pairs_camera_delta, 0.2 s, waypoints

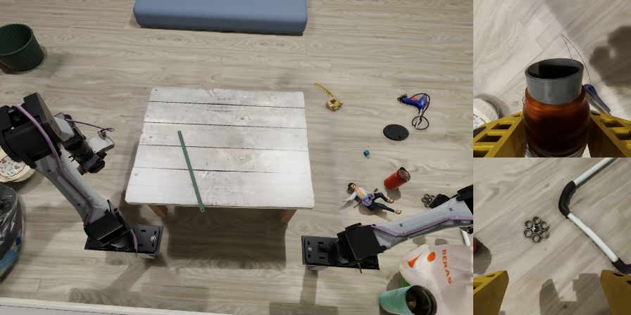R 781 195 1010, 46 3 89, 73 56 -39, 89. L -528 15 1019, -15 32 93, 73 68 -12, 49. Camera 1137, 1 -45 -89

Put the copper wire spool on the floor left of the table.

R: position x=+16 y=-11 z=+66 rotation rx=+5.7 ry=+3.9 rz=-1.5 grip=+1 | L: position x=-56 y=+49 z=+29 rotation rx=+1.5 ry=-8.2 rz=-9.9 grip=-10
